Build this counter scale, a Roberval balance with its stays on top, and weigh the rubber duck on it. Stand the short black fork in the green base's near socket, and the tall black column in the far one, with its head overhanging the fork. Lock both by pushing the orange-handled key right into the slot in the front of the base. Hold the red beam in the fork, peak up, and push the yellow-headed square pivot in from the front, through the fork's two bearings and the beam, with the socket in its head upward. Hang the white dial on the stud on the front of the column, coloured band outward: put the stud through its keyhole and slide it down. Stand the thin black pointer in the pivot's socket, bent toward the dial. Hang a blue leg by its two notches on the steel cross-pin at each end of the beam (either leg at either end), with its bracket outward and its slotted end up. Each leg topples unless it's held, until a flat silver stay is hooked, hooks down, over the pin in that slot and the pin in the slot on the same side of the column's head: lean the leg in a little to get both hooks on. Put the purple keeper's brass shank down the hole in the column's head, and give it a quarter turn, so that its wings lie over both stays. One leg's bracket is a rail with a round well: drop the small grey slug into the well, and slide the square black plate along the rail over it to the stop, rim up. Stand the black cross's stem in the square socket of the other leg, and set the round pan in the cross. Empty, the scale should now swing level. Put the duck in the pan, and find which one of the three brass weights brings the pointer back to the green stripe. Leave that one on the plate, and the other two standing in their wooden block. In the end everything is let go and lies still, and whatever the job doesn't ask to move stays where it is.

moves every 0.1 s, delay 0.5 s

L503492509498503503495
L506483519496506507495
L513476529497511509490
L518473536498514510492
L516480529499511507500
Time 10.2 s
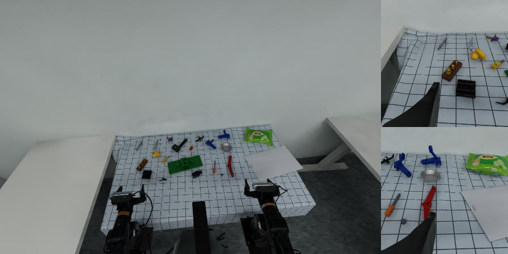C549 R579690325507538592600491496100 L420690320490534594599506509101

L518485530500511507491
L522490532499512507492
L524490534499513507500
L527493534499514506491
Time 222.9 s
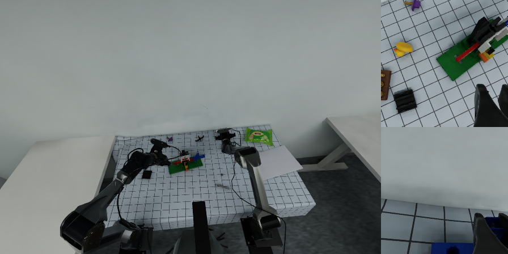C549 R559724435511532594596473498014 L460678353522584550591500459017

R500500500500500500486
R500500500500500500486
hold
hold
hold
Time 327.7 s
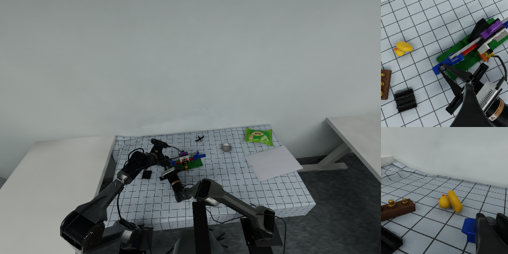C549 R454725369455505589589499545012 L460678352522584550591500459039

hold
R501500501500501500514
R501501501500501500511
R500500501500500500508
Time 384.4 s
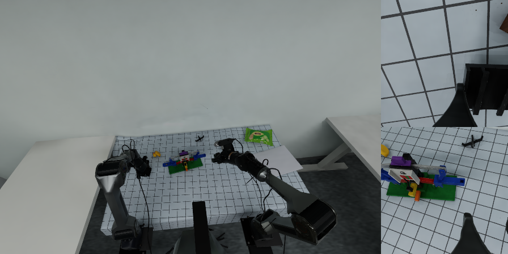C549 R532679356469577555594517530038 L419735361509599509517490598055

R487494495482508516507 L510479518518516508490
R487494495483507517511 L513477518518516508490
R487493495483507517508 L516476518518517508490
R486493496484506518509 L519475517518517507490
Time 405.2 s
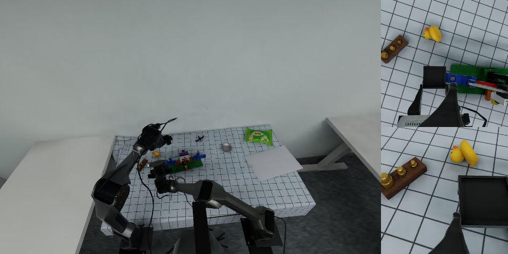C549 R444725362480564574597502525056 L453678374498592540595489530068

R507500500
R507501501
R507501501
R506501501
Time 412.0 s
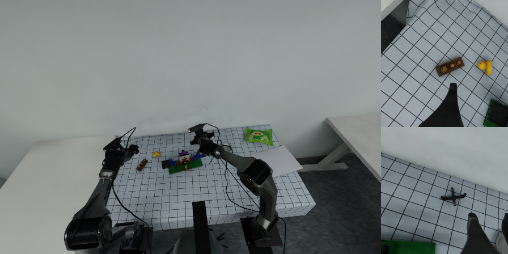C549 R511689398497564577593473526027 L410677359482581555577476559068

R498539522496497496500
R499540520496497496500
R499542518496498497500
R498540516497498497500
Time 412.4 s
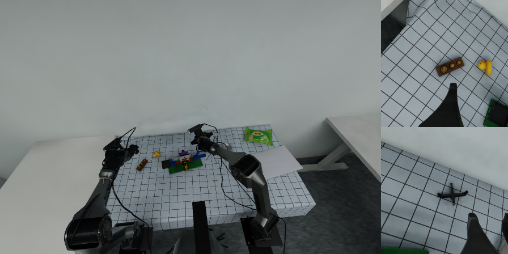C549 R512700405500567574591469527027 L410677359482581555577476559068

R497529511498498499500
R498524509498498499500
R498520509
R498518509499498499500
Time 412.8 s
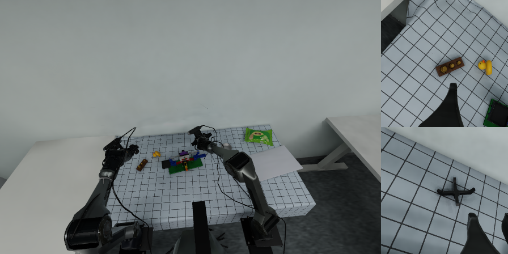C549 R513715412504570571588465531027 L410677359482581555577476559068

R498518507
R497514506499499499500
R497512505
R497510504
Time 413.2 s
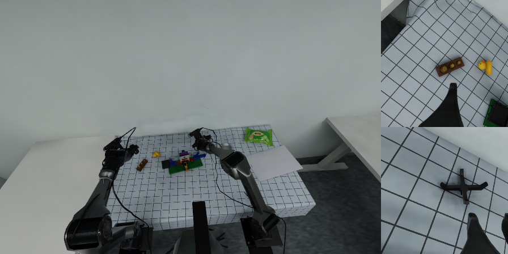C549 R514722414504572569588464532027 L410677359482581555577476559068

R498510504499499500500
R498510504
R498510504499499499500
R497507503
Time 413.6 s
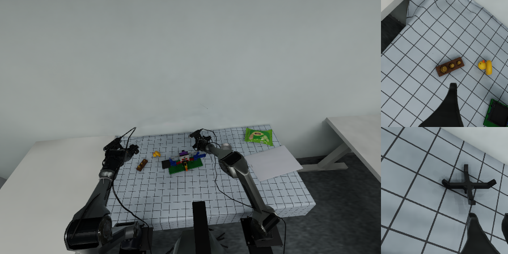C549 R514727416505573569587463533027 L410677359482581555577476559068

R497505502
R497503501
R497502501
R498502501
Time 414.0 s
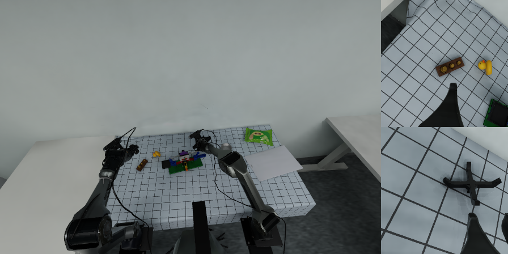C549 R515730416506573568586462533027 L410677359482581555577476559068

R498503501
R498502500
hold
hold
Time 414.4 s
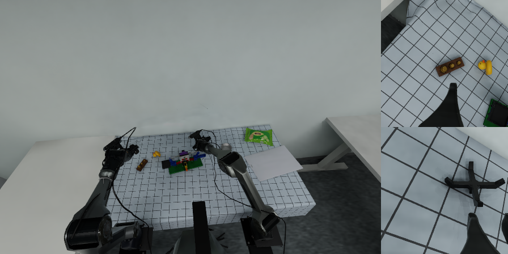C549 R515731417506573568586462534027 L410677359482581555577476559068

hold
R500506505
R501511510
R501513511
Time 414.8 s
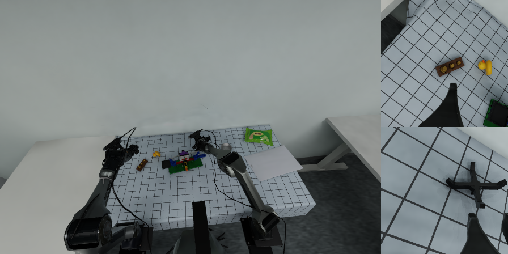C549 R514731417505574568586463534027 L410677359482581555577476559068

R503512510
R504509509
R503507508
R503506507
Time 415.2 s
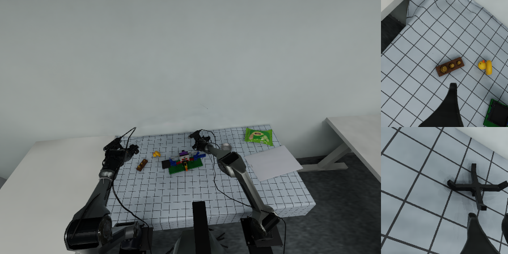C549 R513733418505573568586463534027 L410677359482581555577476559068

R503506507
R503506507
R503507507
R504504504500500500484
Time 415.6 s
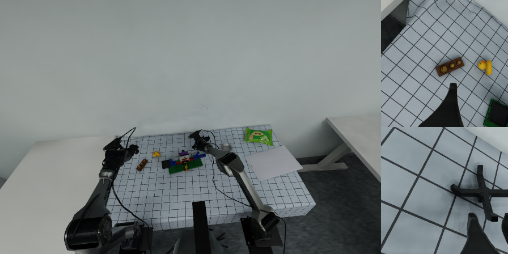C549 R514736421505574568586463534027 L410677359482581555577476559068

R504502502500500500484
R504500501500501500492
R503500500
R503500500
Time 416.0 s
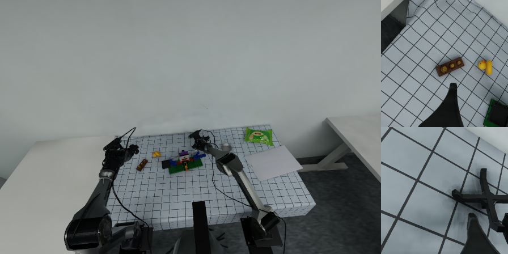C549 R513739423504573568586463535027 L410677359482581555577476559068

R503500500
R502500500500500500495
R502500500500500500495
hold
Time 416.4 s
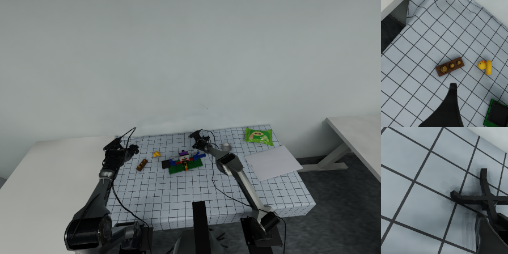C549 R514739424504574568586463535011 L410677359482581555577476559068

hold
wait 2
R500500500500500500490
hold
hold
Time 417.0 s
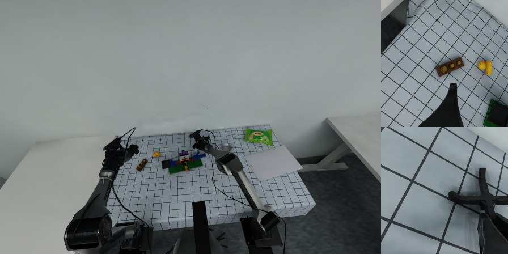C549 R514739424505574568586463534006 L410677359482581555577476559068

hold
hold
hold
hold
hold
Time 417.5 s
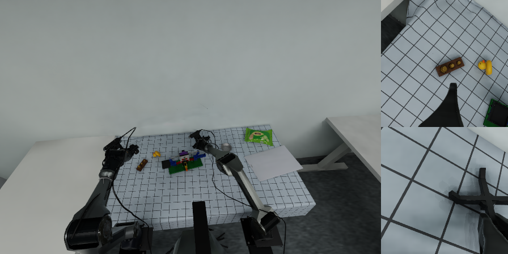C549 R515739424505574567586463534006 L411677359483582555577476559068

hold
R505491498499501501495 L512499504498504497500
R511482496498501503495 L524497507497507494500
R520476491497501507495 L536496511495511491500
R525473488496501510495 L544497513494513489500
R516480492498501509495 L534499509494510492500
R514481488498501511495 L535499509495511491500
R512480482499500514495 L538498510495512490500
R510481483499500513495 L535499510495512491500
R508477482502500515495 L539498510496513490500
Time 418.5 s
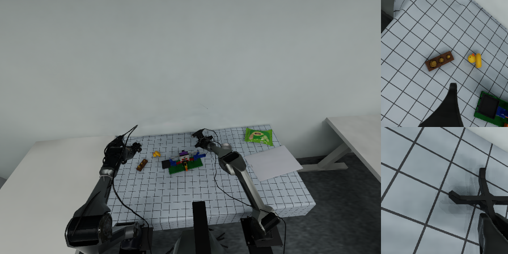C549 R523733421503577563589470533006 L420675362496584554580470552068

R504475478503500516495 L542498511496514489500
R500477480504500514495 L537498509497513490500
R497475480506501514495 L539498510497513489500
R495473478508502515495 L542497510498514488500
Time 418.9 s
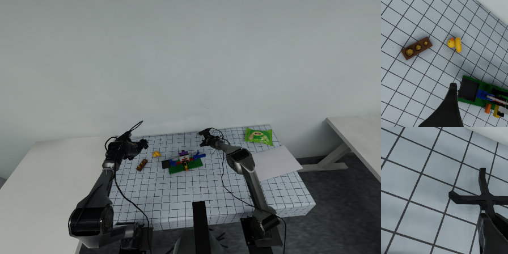C549 R528729415496580560593481532006 L429674366509585551582464545068

R494476482508502513495 L538497509498513490500
R493476480511504513495 L540497509499514489500
R492475477513505513495 L543496510499515488500
R493478480513505509495 L537497508499513490500
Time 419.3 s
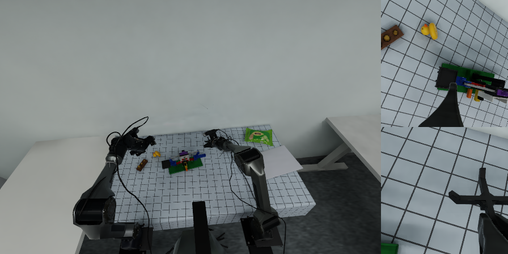C549 R531723406484577561595496530006 L441673370527584547582454535068

R490481477514505506495 L539497508500513489500
R486483473515505503495 L542496509501514487500
R488486477513504501495 L536497507501512489500
R488491478512504498495 L539496507502513488500
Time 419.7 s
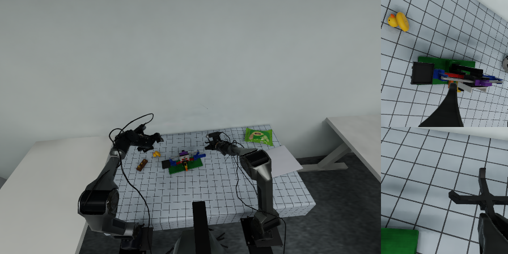C549 R531717398477570568597508525006 L453672375543579543579444524068

R486496477511503496495 L543495509503514487500
R488497481509502496495 L537495507503512489500
R488500484508501496495 L539495507503512488500
R488502486507500495495 L542494508504513486500
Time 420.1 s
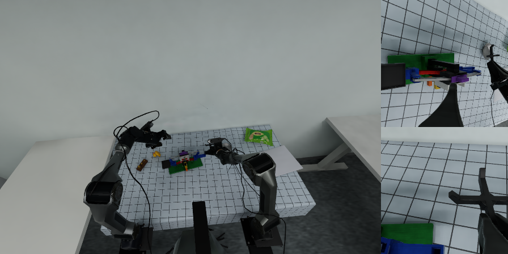C549 R528714389478560577597509521006 L463671378557572539574434514068

R491503490505500496495 L536494506503511488500
R491506492503500496495 L537494506504511488500
R492507495502500497495 L536494505505511488500
R493507496502500498495 L536494505505511488500
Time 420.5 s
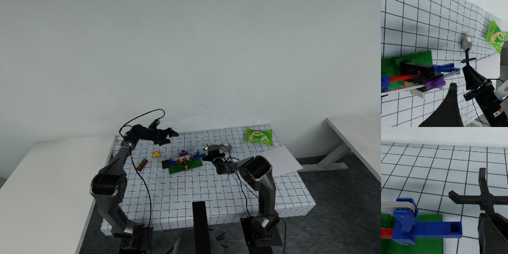C549 R525714383481555581598505519006 L473670382568564536567426504068

R494505497502500498495 L527496502503508491500
R495503499 L523496501503507493500
R495502500 L521495500503507493500
R495502500 L521495500503507493500
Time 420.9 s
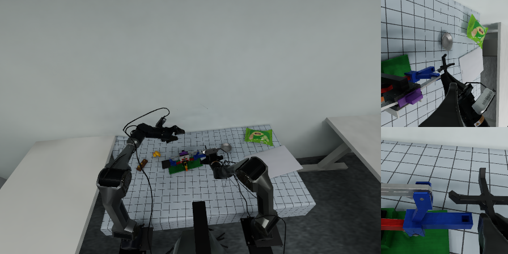C549 R522716379483554583598501519006 L483669386579553532557418494068

R494501501 L520496499502506494500
R494500501503500499495 L518497498502506495500
R495499502503500500495 L517496498502506495500
R494498502503499500495 L516497498502506495500
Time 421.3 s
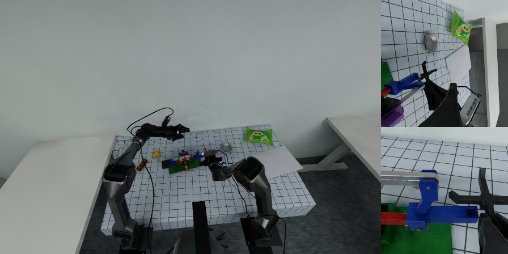C549 R521718378484554583598500519006 L489669388584545530550414488068

R494498502 L516497498502505495500
R494498502 L514497497501505495500
R494498502 L511497497501505497500
R494498502 L509497496501504498500
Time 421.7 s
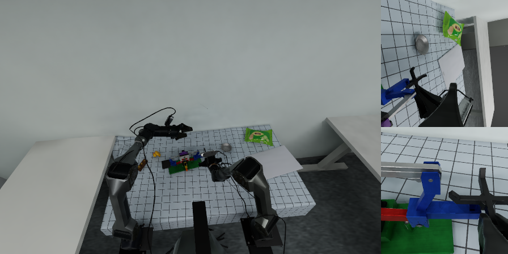C549 R521719378484554583598499519006 L493668390587540528545412484068

R494498502 L508497495500504498500
R494498502 L507498495500504498500
R495498502 L507498495500503498500
R497498502 L507498495500503499500
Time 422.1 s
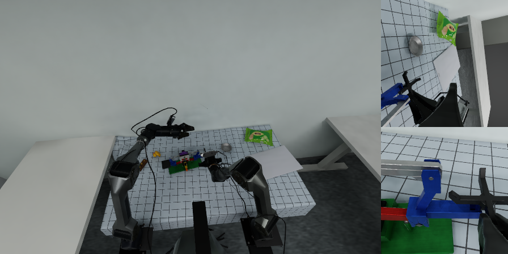C549 R521720378484554583598499519006 L496668391589536527542411482068

R499498501 L506498496500503499500
L503499497
hold
hold
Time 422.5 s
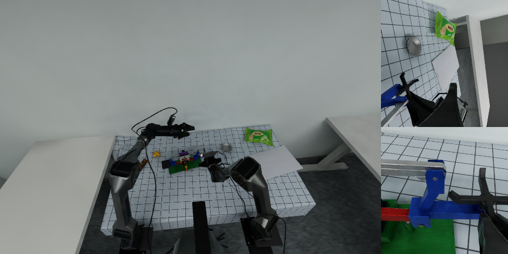C549 R520720378484553583598499520006 L496668391589536527541411482068

hold
hold
R498499499
R496499498501499499495
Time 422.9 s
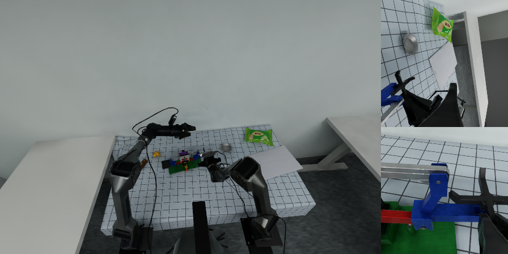C549 R520719378483552584598499520006 L498667390590535524540410481068

R497499498
hold
R502502500
R502505500
R502508500
R502510500
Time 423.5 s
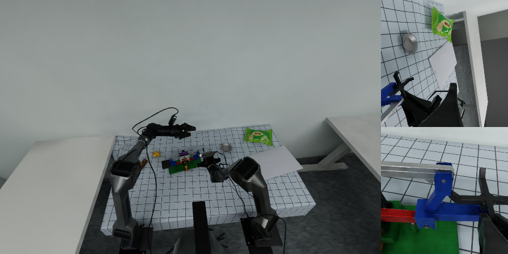C549 R518719378482551584598499521006 L498667390590535524540410481068

R501507500
R500507500
R500508500
R500508500
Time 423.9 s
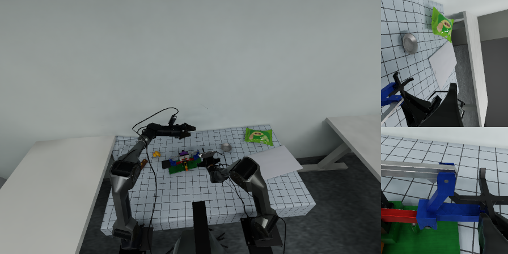C549 R518720378483551584598498521006 L498667390590535524540410481068

R499508500
R499508500
R499507500
R499508499
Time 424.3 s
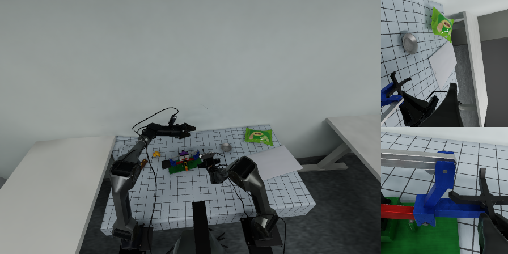C549 R519723378483551584598498521006 L498667390590535524540410481068

R499509499
R499508499
R499507499
R500505499
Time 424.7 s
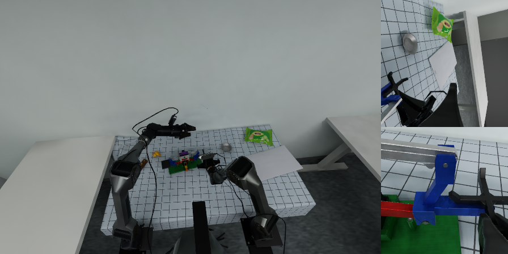C549 R518724378483551584598498521006 L498667390590535524540410481068

R501501499
R501497500
R502496499
R502494499
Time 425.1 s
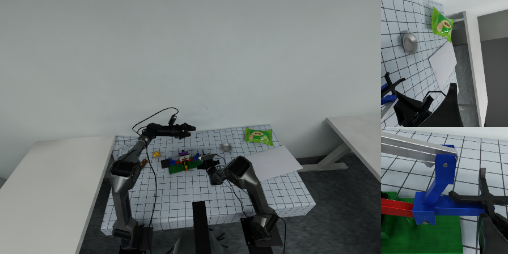C549 R518726378483551585598498521006 L498667390590535524540410481068

R502492499
R502494498
R503497497
R502500497
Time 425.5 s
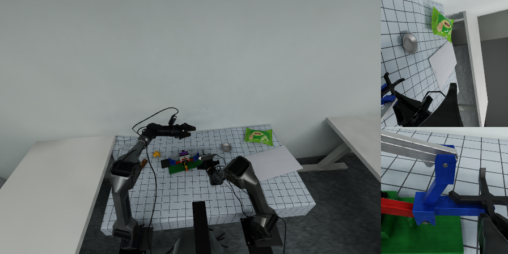C549 R518726378483550585598498521006 L498667390590535524540410481068

R502502496
R502503496
R502503497
R502502497
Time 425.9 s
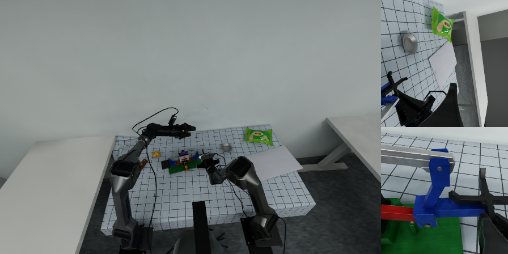C549 R518723379483549585598499520006 L498667390590535524540410481068

R501501498
hold
hold
hold
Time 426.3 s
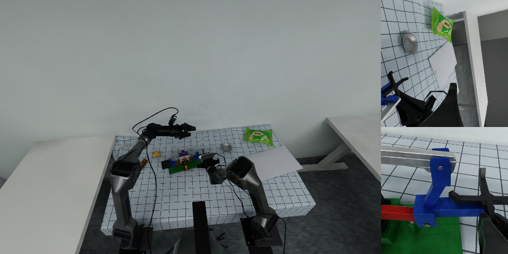C549 R518723378483550585598499521006 L498667390590535524540410481068

hold
hold
hold
hold
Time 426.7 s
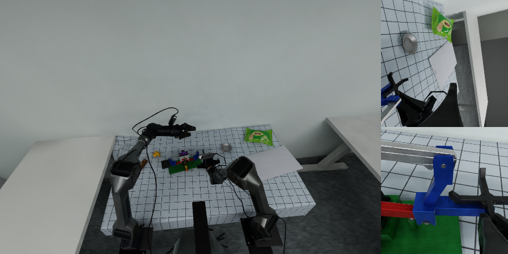C549 R518723378483551584598498521006 L498667390590535524540410481068

hold
hold
hold
R500500500500500500514
R500500500500500500513
R500500500500500500509
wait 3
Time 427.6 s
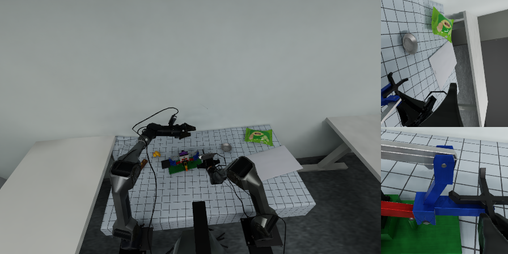C549 R518723378483551584598498521013 L498667390590535524540410481068

R502494491
R503489482
R507487477
R510487478500502500500
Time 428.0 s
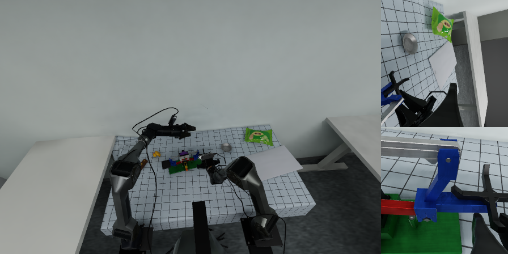C549 R518724378483552584598498521017 L498667390590535524540410481069

R519491487498504500500
R526495494497506500500
R536502501493508500500
R543509505490510500500
R537510505491508500500
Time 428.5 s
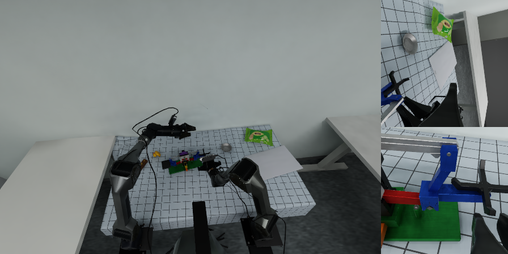C549 R520720371483553583598498522017 L498667390590535524540410481068

R536512505490507501500
R538513505488507501500
R535513504489506502500
R535514506486506503500
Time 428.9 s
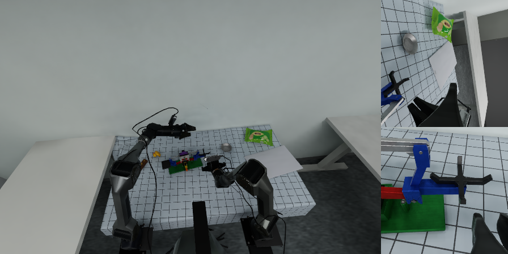C549 R530719370489557581599499514017 L498667390590535524540410481069

R535514509484505504500
R533514515481503505531
R529512519481501505531
R524510527481498503540
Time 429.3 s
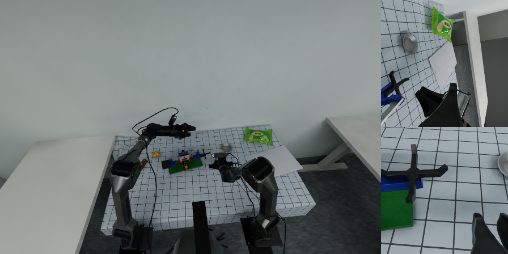C549 R543724372495568573600500506017 L498667390590535524540410481069

R522511531480495501540
R516509522485496500530
R513508524488495499522
R512507528490495497512
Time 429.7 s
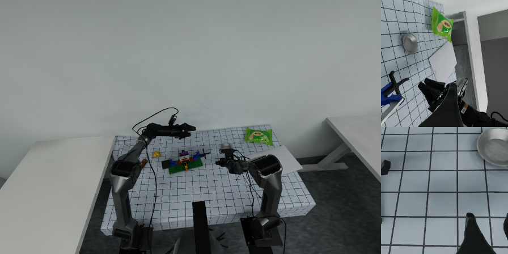C549 R552727377494579561600505503046 L498667390590535524540410481069

R513506533491494496505
R511504522493497497500
R510504518495498498500
R509504517496499498500
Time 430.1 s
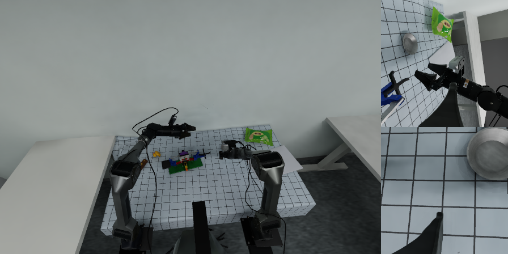C549 R557729388491589545600506507096 L498667390590535524540410481068

R509504518497499498500
R508503516497500498500
R507503513497500498500
R507503511497500499500
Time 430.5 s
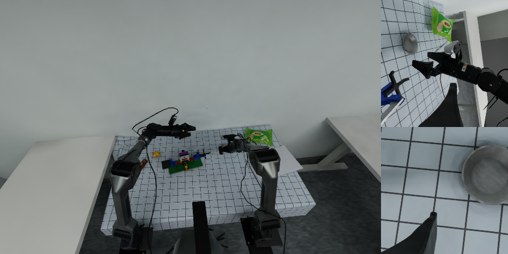C549 R559729395492592539599503513098 L498667390590535524540410481068

R507503510
R507503510498501499500
R506503510
R506503509498500498500
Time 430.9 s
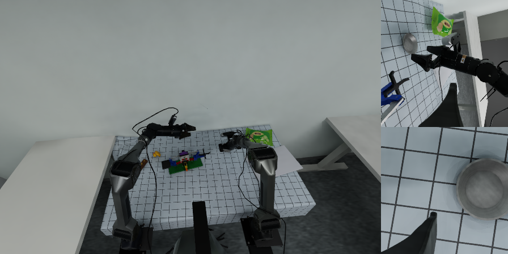C549 R560730401493593537599501516098 L498667390590535524540410481069

R505503506
R505503503
R504503501
R504503501
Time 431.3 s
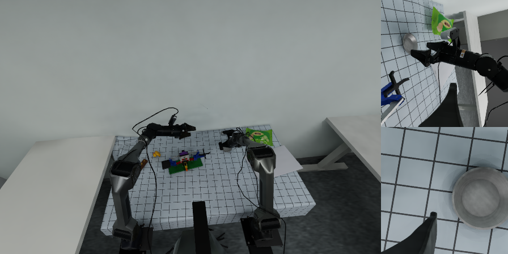C549 R560730404494593536599499517098 L498667390590535524540410481069

R504503501
R504503501
R503502501
R502501501
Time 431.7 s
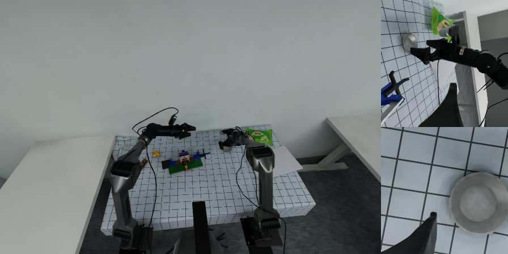C549 R561730405495594535598498518098 L498667390590535524540410481069

hold
hold
hold
hold
R500507503
